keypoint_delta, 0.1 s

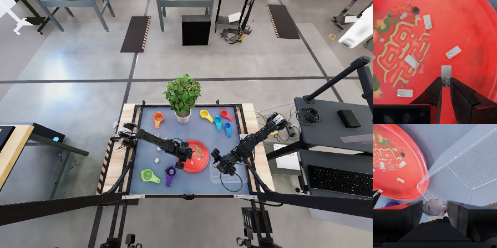R 198 904 123, -47 87 -16, 68 24 -69, 32. L 2 968 180, 43 90 -11, -23 -1 -97, 8. Camera 1035, 0 90 43, 100 0 0

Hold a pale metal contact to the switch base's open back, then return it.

R502500494534516481492501529 L502507499491505511487505496
